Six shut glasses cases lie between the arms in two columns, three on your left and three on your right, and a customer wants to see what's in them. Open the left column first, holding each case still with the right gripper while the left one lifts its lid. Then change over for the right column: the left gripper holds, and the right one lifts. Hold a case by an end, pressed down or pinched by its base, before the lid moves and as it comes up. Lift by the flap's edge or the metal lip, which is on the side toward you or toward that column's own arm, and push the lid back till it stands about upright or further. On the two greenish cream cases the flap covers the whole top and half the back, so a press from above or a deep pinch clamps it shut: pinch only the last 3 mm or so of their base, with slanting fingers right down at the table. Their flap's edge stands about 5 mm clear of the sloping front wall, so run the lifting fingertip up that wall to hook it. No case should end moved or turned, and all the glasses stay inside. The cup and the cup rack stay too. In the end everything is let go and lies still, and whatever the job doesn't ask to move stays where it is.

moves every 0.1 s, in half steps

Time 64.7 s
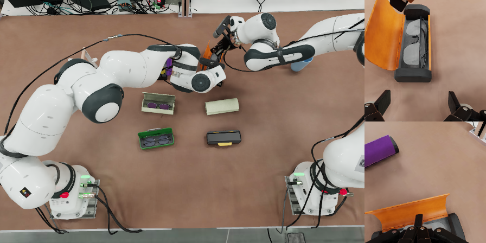C570 R538740433451582530554502584000e646635347 L536756401523581554593499462089e432642324

R577468401500534482500 L453452449498524494500
R571468403502534484500 L449456453496530492500
R567470407504534486500 L447460455494532492500
R563470411504532488500 L447464455494532494500
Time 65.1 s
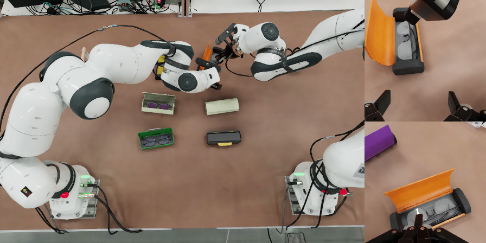C570 R544738420461585535566500575000e639620338 L534750394536580548585493448089e427634323

R559470413504532490500 L451468453494532496500
R555470417502530492500 L457472451496532498500
R553470417502530494500 L461474450496532498500
R551472419504528496500e453428401 L465476450496530500500
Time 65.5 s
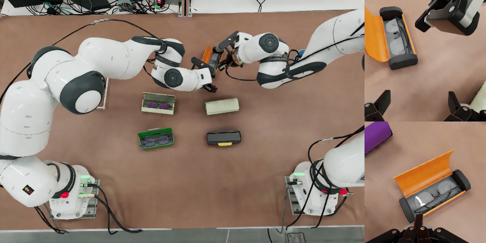C570 R547737409469587539575497566000e630610328 L531746388546579539575489435089e422630325

R549472419504526496500e459434404 L467478450496528500500
R547474417504526498500 L469480450496526502500
R543470414504526500500 L469482450496526502500
R543472410504528502500 L469484450496524504500
